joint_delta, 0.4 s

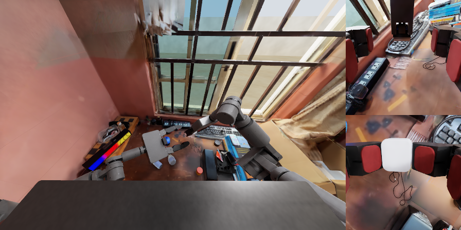R joints 149 -94 44 85 32 -105 -150, 630 -173 147, 37 17 -91, 42 -91 0, 7. L joints -87 -74 150 -110 6 20 13, 559 -72 193, 51 -82 -25, -82 -37 -44, 106. Torso joints 582. Base. Head 0 43. Camera 134 -1 795, 73 0 -68, 0 -100 0

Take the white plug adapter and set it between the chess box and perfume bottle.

R500500500500500500500493 L487476503530499497502500 B500500500 E500500
